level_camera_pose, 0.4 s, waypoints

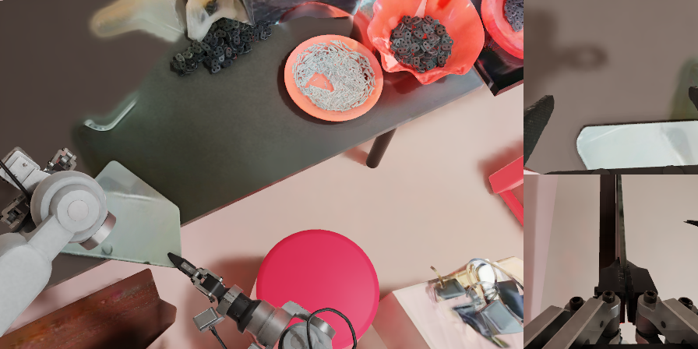R -166 1195 243, -80 1 59, 0 -100 0, 5. L -390 1054 340, -46 82 35, 61 0 80, 100. Camera 1200, 0 95 32, 100 0 0
R458799311420501559500400500005 L403764335454582535561500580100

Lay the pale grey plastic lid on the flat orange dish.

R473785321425500566500400500000
